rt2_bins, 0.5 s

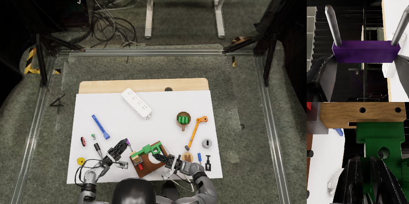R 226 -45 135, 38 92 0, 0 0 100, 12. L 289 91 161, 73 -69 0, 0 0 -100, 68. Camera 65 -42 1196, 38 0 -92, -3 -100 -1

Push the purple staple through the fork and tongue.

0 128 128 128 128 128 128 255 124 126 128 127 129 129 169
